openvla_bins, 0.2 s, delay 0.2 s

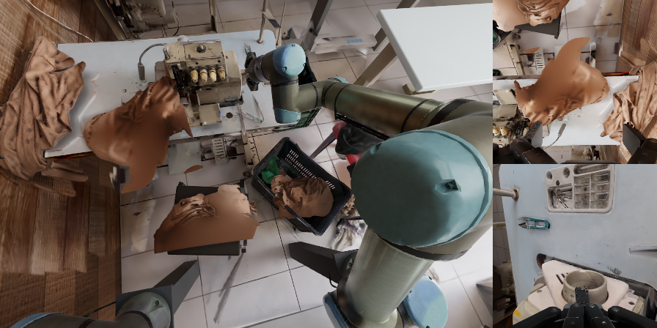R -4 -348 742, -37 -30 88, 10 93 36, 0. L -386 -13 254, -14 -20 97, -99 12 -12, 88. Camera 702, 8 -30 -95

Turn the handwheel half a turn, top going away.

128 128 129 128 128 128 0 128 128 128 128 128 128 255
